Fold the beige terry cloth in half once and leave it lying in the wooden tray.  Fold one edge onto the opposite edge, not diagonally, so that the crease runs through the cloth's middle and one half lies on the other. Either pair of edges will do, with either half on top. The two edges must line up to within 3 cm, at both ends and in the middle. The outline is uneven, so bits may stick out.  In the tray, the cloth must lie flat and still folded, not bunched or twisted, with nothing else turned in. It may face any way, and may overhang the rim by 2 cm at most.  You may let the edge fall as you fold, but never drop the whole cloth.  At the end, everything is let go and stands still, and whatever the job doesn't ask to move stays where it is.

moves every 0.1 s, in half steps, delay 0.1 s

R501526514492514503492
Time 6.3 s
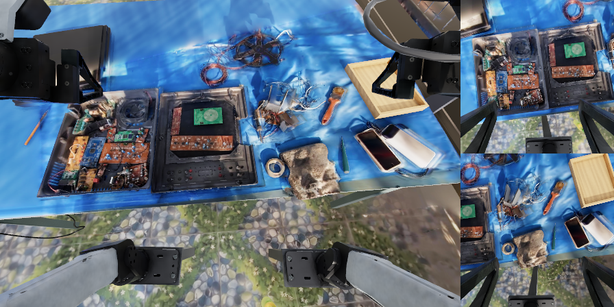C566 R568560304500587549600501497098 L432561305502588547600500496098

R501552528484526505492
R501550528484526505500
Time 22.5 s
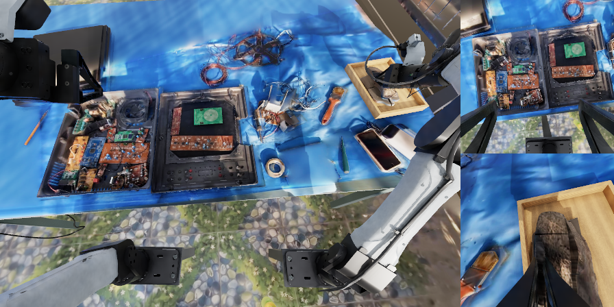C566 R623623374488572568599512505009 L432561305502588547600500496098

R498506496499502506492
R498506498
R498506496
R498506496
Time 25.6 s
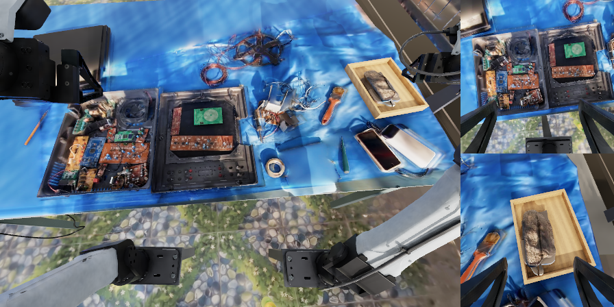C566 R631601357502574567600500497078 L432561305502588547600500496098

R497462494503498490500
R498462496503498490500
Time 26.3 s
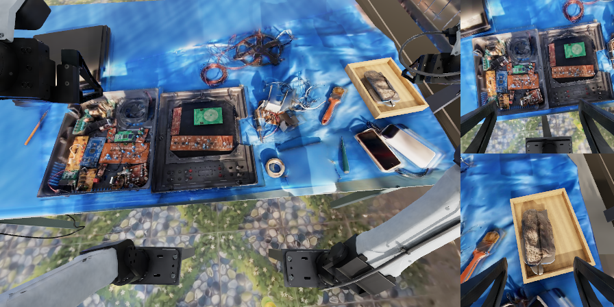C566 R631601357502574567600500498078 L432561305502588547600500496098

R500468496503500492500
R500470496501498492500
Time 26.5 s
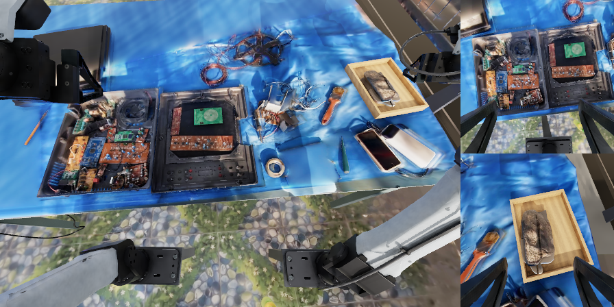C566 R631600357503574567600499497078 L432561305502588547600500496098

R498472496501498492500
R500470498503498492500
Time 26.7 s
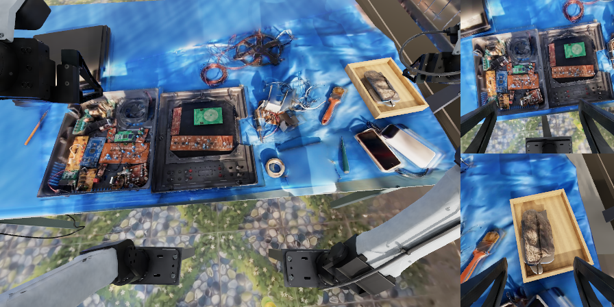C566 R631600356502574567600499497078 L432561305502588547600500496098

R500468498503500492500
R500470498503500494500
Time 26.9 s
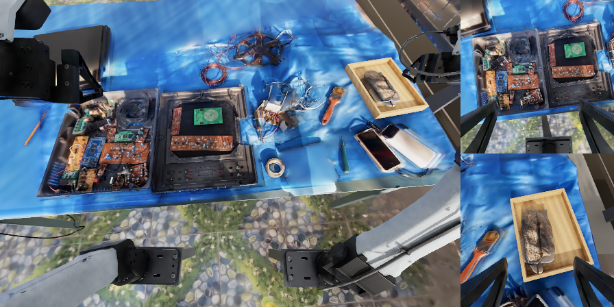C566 R631600356502574567600499498078 L432561305502588547600500496098

R500470498503500494500
R500468498503500494500
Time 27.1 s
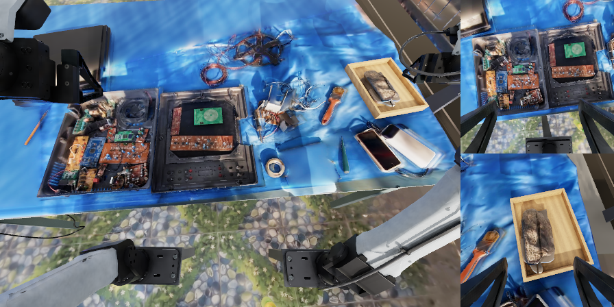C566 R631600356502574567600499498078 L432561305502588547600500496098

R498470500503500494500
R498468500503500494500
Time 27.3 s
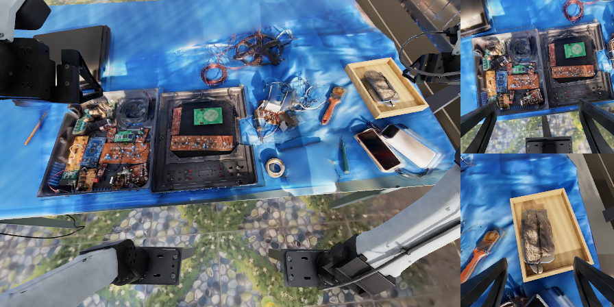C566 R631600356502574567600499498078 L432561305502588547600500496098

R498468498503500494500
R500470498503500494500
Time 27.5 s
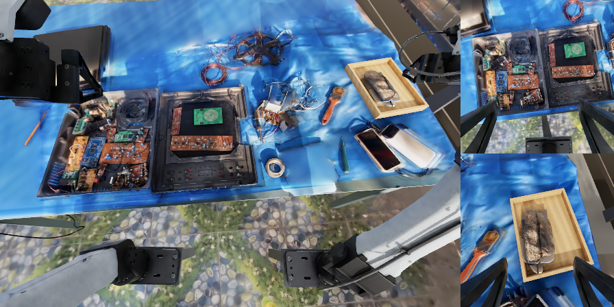C566 R631600356502574567600499498078 L432561305502588547600500496098

R500468498503500494500
R500468498503500494500
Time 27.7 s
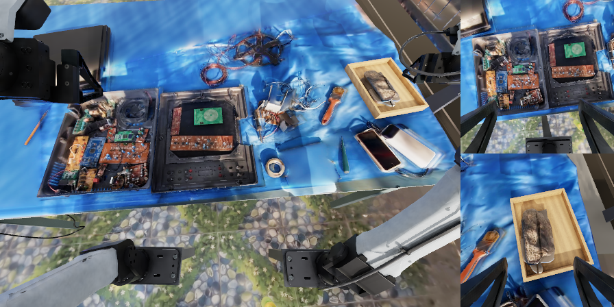C566 R631600356502574567600499498078 L432561305502588547600500496098

R498468500503500494500
R498468500503500494500
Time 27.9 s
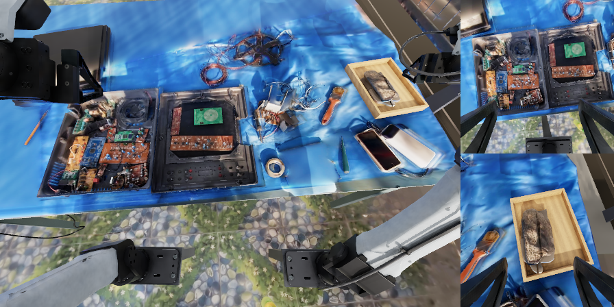C566 R631600356502574567600499498078 L432561305502588547600500496098

R500468498503500494500
R500468498503500494500
R500468498503500494500
R498468500503500494500
done
